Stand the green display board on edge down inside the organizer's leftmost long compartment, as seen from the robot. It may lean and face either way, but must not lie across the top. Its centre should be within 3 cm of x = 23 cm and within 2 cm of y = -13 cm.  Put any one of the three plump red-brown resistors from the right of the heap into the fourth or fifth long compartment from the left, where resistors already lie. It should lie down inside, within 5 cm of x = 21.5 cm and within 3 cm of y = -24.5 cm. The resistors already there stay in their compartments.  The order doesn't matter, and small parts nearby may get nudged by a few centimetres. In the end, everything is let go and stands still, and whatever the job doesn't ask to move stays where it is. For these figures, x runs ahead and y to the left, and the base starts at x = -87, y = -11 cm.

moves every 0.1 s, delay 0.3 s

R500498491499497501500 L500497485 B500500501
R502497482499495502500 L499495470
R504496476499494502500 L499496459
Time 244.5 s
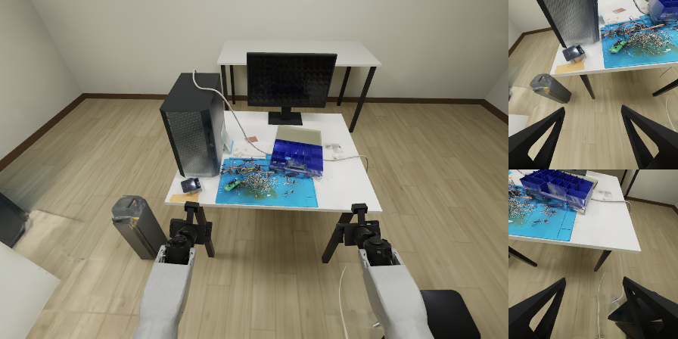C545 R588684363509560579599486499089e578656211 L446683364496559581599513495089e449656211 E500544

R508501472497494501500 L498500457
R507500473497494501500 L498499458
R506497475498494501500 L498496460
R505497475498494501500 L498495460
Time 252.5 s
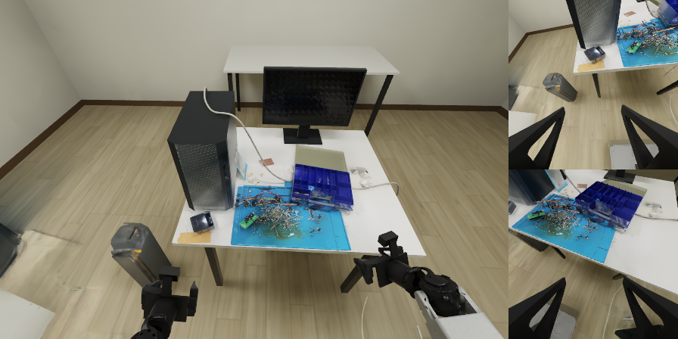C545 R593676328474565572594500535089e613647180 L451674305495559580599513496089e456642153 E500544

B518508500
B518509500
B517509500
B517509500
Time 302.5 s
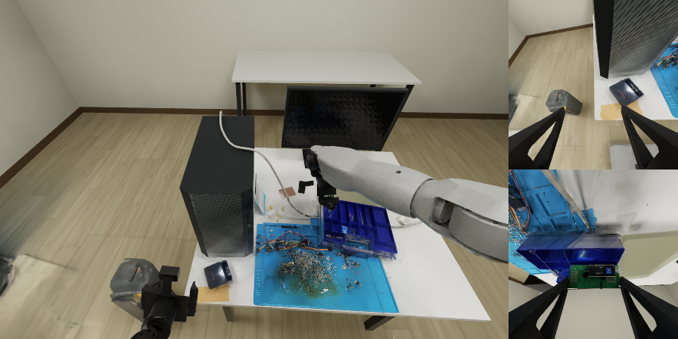C545 R575675384540591492521500598079e604590300 L446670310497559581599513494089e447639158 E500544

R496514499e492514496
R495507500e495511496
R498510497
R500510497
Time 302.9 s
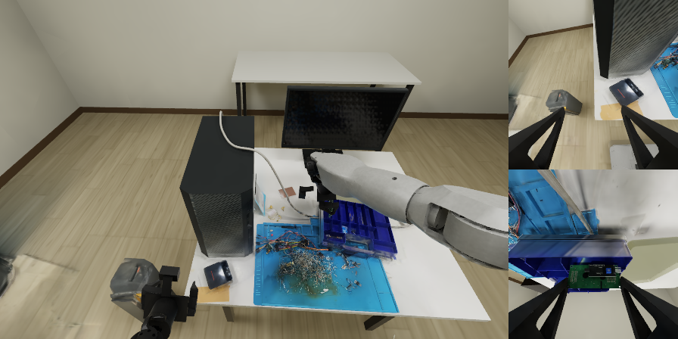C545 R576681384540591492520500598079e602593299 L446670310497559581599513494089e447639158 E500544

R499509499
R498507501
R497507501
R497506501
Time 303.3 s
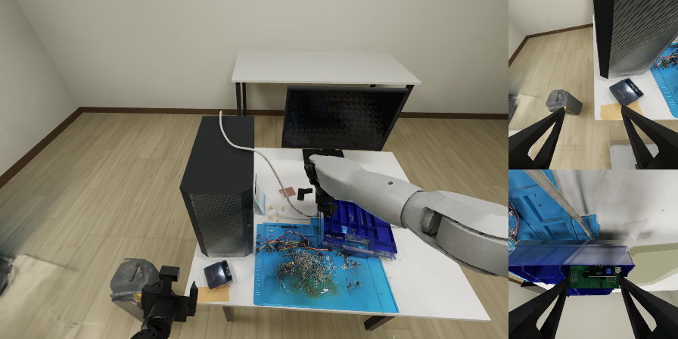C545 R575684383540591492520500598079e600597298 L446670310497559581599513494089e447639158 E500544

R498503501
R498501501
hold
hold
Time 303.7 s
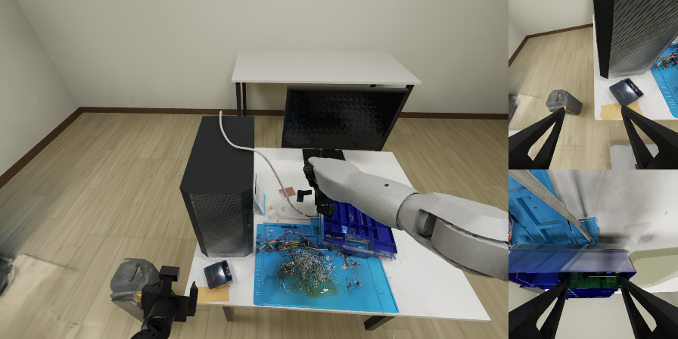C545 R575687384540591492520500598079e599598298 L446670310497559581599513494089e447639158 E500544

R499500501501499500514
R498500501501499500507
R500500500500500500505
hold
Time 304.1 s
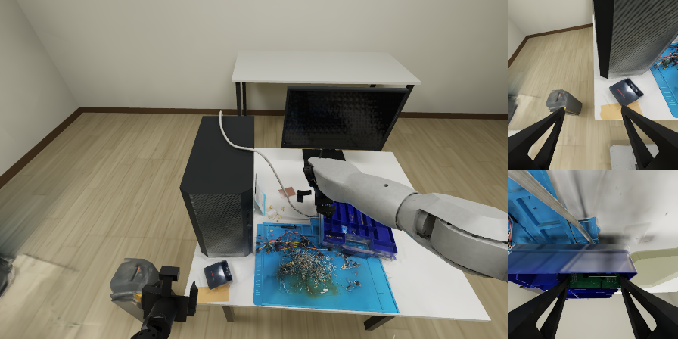C545 R575687384540591492520500598080e598598298 L446670310497559581599513494089e447639158 E500544

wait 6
R499489500
R498478501500500501500
R500473501501500506500
R506471502502501509500
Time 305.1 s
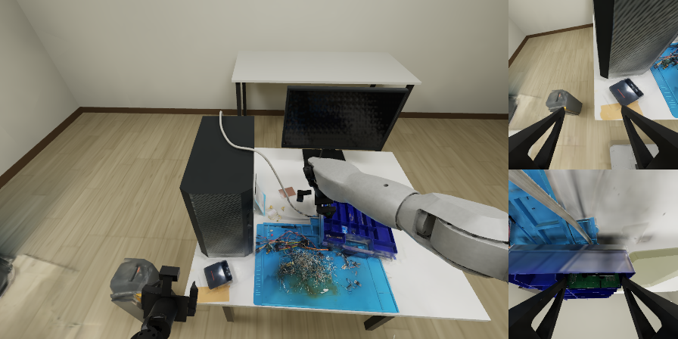C545 R575687384541591493519500598086e599598298 L446670310497559581599513494089e447639158 E500544

R518473502504501512500
R523477500504501514500
R525479498503501515500
R522483495502501514500
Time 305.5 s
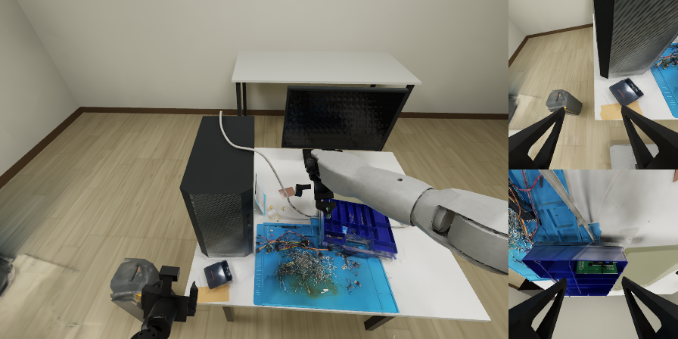C545 R571679383533594493517501598086e605595297 L446670310497559581599513494089e447639158 E500544

R514492495501500508500
R507500496
R499502499
R496501499
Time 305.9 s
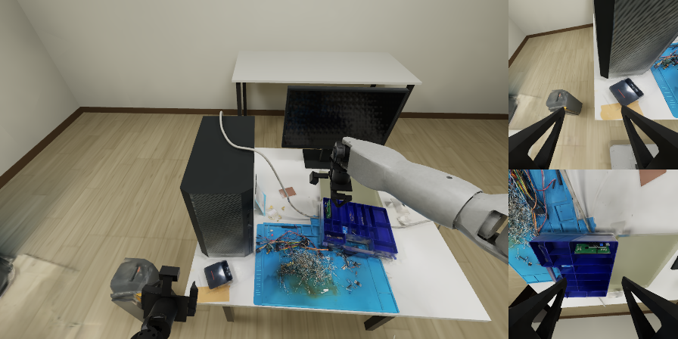C545 R580668384511599498519500598086e620593290 L446670310497559581599513494089e447639158 E500544

R496500500
R498500501
hold
hold
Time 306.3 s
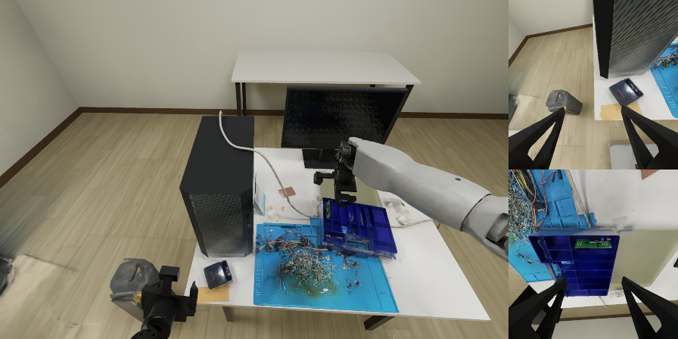C545 R581668383511599498519500598086e623593289 L446670310497559581599513494089e447639158 E500544

hold
hold
hold
hold
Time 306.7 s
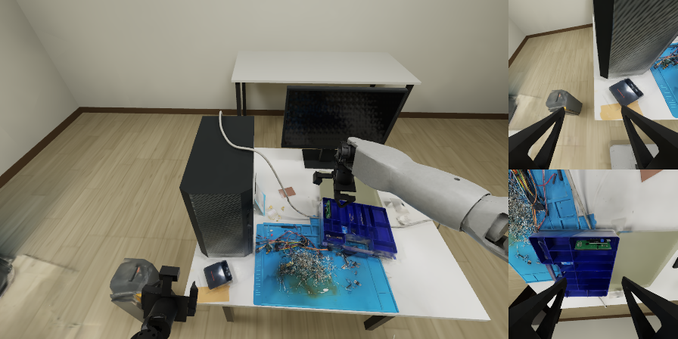C545 R581668383510599499519499598086e622593289 L446670310497559581599513494089e447639158 E500544

hold
hold
hold
hold
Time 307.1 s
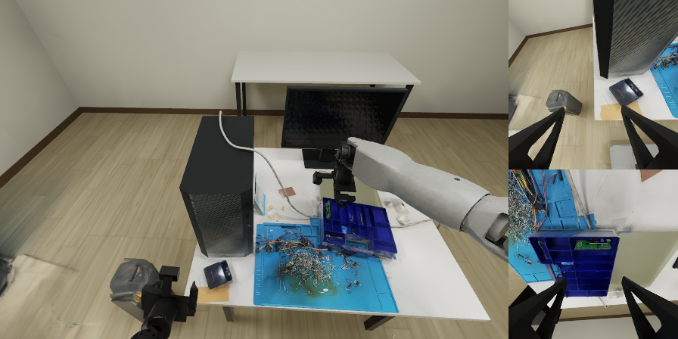C545 R581668383510599499519499598086e622593289 L446670310497559581599513494089e447639158 E500544

hold
hold
hold
hold
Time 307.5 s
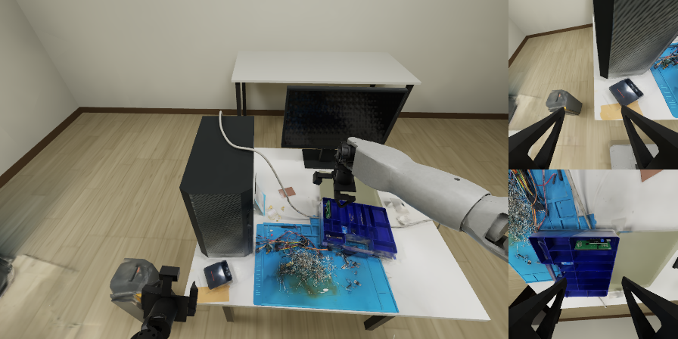C545 R581668383510599499519499598086e622593289 L446670310497559581599513494089e447639158 E500544

done
